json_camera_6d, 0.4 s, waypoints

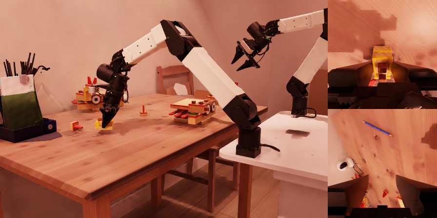R 350 -210 1533, -62 63 47, 43 77 -47, 46. L -215 55 1166, -33 92 19, 1 21 -98, 31. Camera 334, 0 -98 -21
{"right": {"position": [0.350, -0.210, 1.533], "rotation": [0.657, 0.092, 0.749, 0.428, 0.772, -0.470], "gripper": 0.046}, "left": {"position": [-0.215, 0.055, 1.166], "rotation": [0.943, 0.323, 0.079, 0.010, 0.208, -0.978], "gripper": 0.031}}

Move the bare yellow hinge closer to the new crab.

{"right": {"position": [0.350, -0.210, 1.533], "rotation": [0.657, 0.093, 0.749, 0.428, 0.771, -0.471], "gripper": 0.046}, "left": {"position": [-0.070, 0.050, 1.118], "rotation": [0.941, 0.338, 0.007, -0.067, 0.205, -0.976], "gripper": 0.018}}
